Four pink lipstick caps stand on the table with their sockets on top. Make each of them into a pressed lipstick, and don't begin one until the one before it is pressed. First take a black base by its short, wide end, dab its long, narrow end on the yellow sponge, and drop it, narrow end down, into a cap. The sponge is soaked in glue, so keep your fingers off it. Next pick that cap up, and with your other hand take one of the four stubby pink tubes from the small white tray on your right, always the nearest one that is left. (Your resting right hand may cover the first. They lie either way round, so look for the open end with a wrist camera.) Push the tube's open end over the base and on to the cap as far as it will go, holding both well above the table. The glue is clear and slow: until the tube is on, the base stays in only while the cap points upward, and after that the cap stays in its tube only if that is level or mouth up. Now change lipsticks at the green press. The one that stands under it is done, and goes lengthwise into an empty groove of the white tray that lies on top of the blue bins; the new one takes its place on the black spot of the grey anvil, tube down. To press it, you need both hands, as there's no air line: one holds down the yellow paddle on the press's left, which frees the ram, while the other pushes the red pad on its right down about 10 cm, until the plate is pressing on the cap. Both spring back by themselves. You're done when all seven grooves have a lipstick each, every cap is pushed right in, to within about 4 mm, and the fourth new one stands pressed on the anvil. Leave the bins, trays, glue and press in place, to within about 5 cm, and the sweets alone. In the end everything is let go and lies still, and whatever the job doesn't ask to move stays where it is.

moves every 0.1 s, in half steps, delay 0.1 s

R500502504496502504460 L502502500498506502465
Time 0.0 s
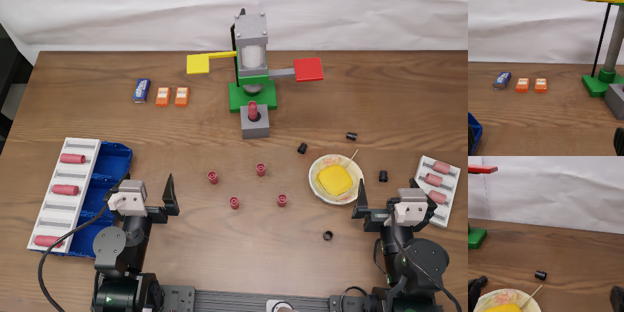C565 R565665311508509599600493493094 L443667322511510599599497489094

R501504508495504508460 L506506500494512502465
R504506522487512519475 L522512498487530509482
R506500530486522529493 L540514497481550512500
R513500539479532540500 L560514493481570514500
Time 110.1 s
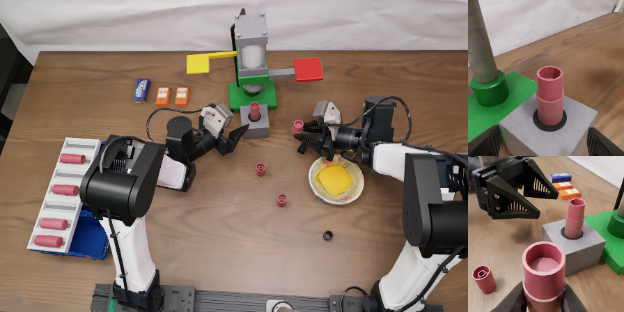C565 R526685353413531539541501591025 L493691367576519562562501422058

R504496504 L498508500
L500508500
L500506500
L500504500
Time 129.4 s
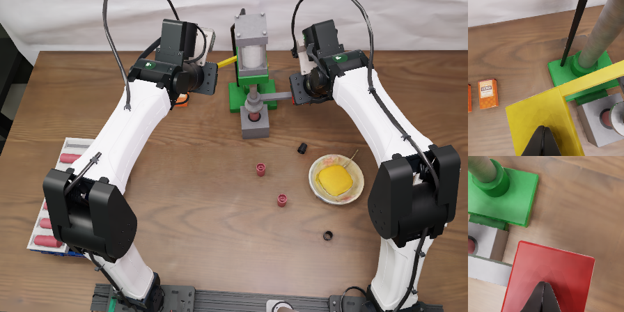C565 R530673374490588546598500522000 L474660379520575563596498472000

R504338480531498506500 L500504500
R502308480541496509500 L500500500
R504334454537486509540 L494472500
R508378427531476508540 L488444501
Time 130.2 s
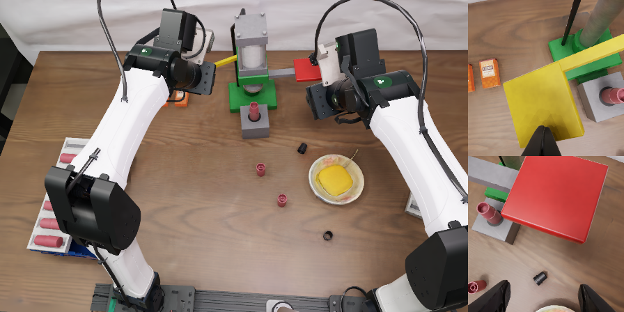C565 R536657355480582554594500534051 L472658375518583553596498471008

R500508378529444512500 L526404426534546479540
R498528380527444514500 L535430409536556477519
R496540380525442514500 L537476411534564475510
R496544382527442514500 L540512423532568475500
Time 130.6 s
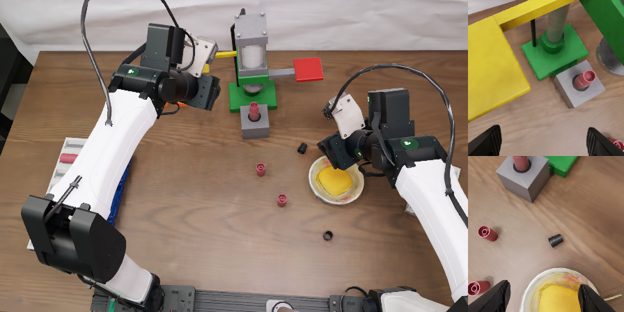C565 R540670334465579550585504553051 L477656364536577553587493451058

R494542382529440514500 L543544432532572473500
R495542384533438513500 L545558438532574471500
R493542390535438513500 L547562442534574469500
R493544392537438513500 L548564448535576467500
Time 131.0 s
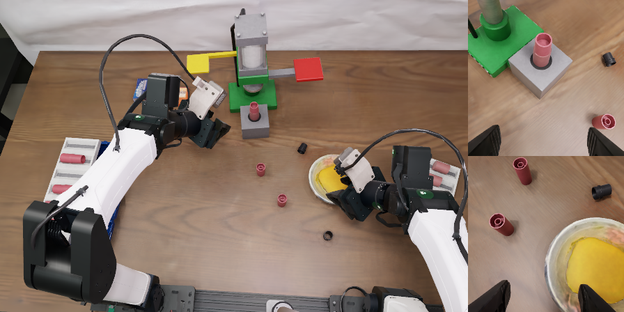C565 R544687312450577540571510570051 L482676353561568542565487425058

R494542404539440511500 L550582448532576469500
R499542418543442511500 L548592446532576469500
R498540452543454507500 L548582450533574467500
R497536484544464502500 L545572458535572467500
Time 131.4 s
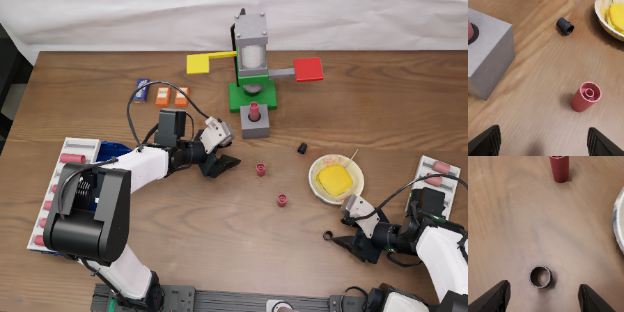C565 R545701291435571527553516583051 L489700342581556519533485407058

R499512510540476499500 L536542475536558469500
R499494518532486499500 L530512494540546471500
R502480526528492500500 L521482516536528479500
R502478526524496500500 L514480521525514490500
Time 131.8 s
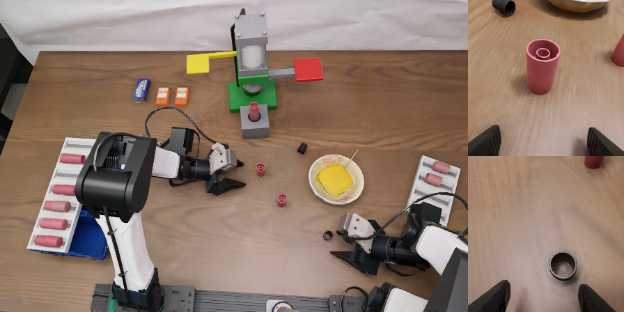C565 R544707288431568525542509590051 L493713333591542499504489401058

R504478526522498500500 L508478527520504498500
R504478526520500500500 L506478530516500501500
R504480524518500499500 L504478530516500501500
R503486518512500499500 L504478530516500501500
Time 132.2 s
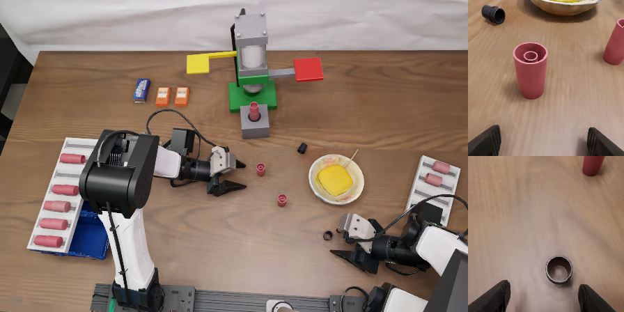C565 R544706289431566528541505591051 L493713332592539496500492400058

R503490512506500500500 L504480530514500501500
R503494508 L504480528512500499500
R505496508 L504480520510500497500
R505498508 L503482512508500497500
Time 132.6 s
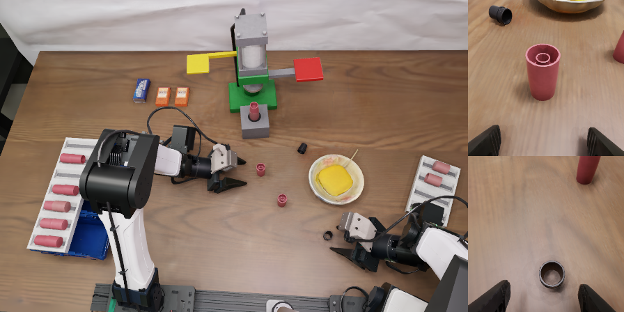C565 R544705290430565530541502591051 L494713335591541498500495400058

R504498506 L502484506506500498500
L502484506
L502486504
L502486504
